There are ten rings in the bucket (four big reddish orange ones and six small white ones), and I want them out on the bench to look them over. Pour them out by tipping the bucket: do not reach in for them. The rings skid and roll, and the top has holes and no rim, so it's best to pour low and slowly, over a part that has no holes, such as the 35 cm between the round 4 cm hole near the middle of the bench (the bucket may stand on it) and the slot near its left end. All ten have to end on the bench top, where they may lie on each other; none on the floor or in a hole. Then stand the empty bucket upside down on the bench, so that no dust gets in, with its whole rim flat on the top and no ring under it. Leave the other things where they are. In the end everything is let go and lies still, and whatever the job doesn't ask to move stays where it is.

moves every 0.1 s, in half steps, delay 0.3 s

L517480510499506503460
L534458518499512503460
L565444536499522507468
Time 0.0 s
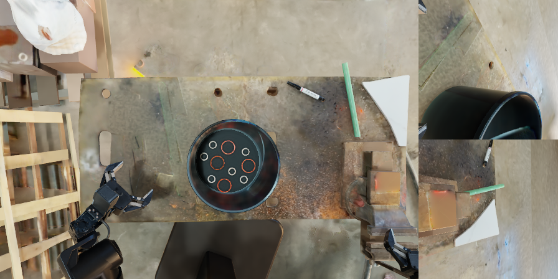C589 R643717191508557582600498492107e596712087 L456722228557559557574495432107e450704120

L585446547498528510488e420484594
L600454551498532512500e425480614
L599466554498532512500
L604474556498534512500
L602482557496534510500
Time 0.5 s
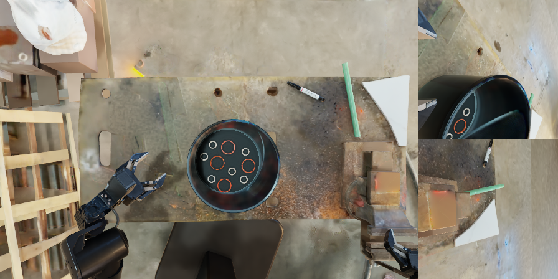C589 R643717191508557582600498492107e596712087 L470712235561564546563496422067e438702135

L602488557496534510500
L600492558498534512500
L600496558498534512500
L600500558497532512500
L596504557497530512500
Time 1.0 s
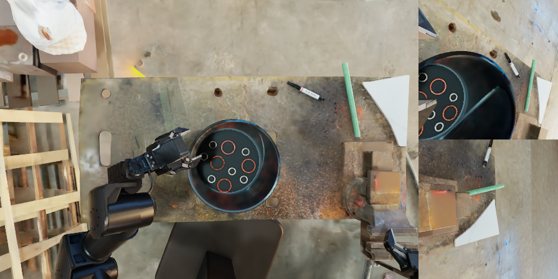C589 R643717191508557582600498492107e596712087 L496708249565572524537497407067e431694170

L592506554498530510500
L573510545499524507500
L558514534498518505500
L529508518498508505500
L511502506
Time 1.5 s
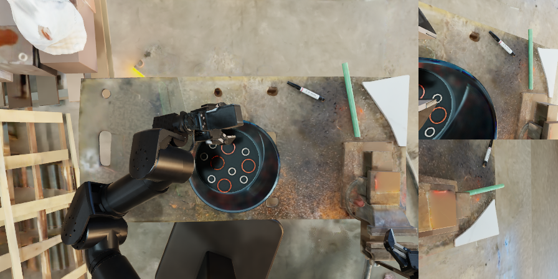C589 R643717191508557582600498492107e596712087 L520710262562578504511496401067e440685197

L501498502
hold
hold
hold
L496510495
